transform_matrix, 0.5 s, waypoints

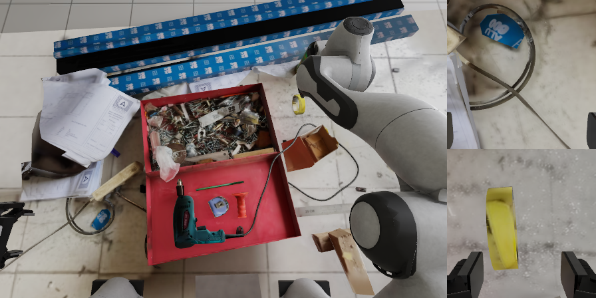R 713 -362 139, 1 -2 -100, 8 -100 2, 50. L 234 463 294, 0 0 -100, -99 11 0, 83. Camera 279 -41 927, 27 0 -96, 0 -100 0
right matrix: 0.997 0.083 0.005 0.713 0.083 -0.996 -0.016 -0.362 0.004 0.016 -1.000 0.139; gripper: 0.050
left matrix: -0.107 -0.994 -0.004 0.234 -0.994 0.107 -0.005 0.463 0.005 0.004 -1.000 0.294; gripper: 0.083

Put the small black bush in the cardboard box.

right matrix: 0.814 -0.581 -0.005 0.573 -0.581 -0.814 0.005 -0.441 -0.007 -0.001 -1.000 0.166; gripper: 0.045
left matrix: -0.107 -0.994 -0.004 0.234 -0.994 0.107 -0.004 0.463 0.005 0.003 -1.000 0.294; gripper: 0.084
